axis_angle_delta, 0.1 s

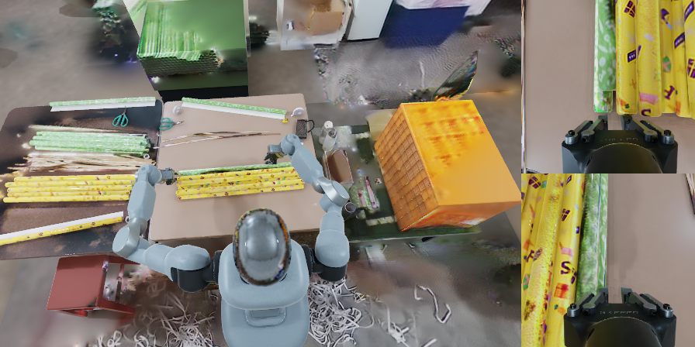R 656 -56 20, 21 42 -88, 97 3 24, 20. L 595 455 20, 42 -18 -89, -91 -3 -42, 20. Camera -141 5 1435, 45 -2 -89, -7 -100 -1

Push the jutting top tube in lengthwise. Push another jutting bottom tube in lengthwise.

right position: 0.9 -1.3 0.3; rotation: 0.05 -1.00 -0.08 0.1; gripper: 2.0
left position: 0.0 0.0 0.0; rotation: 0.14 -0.04 0.99 0.1; gripper: 2.0
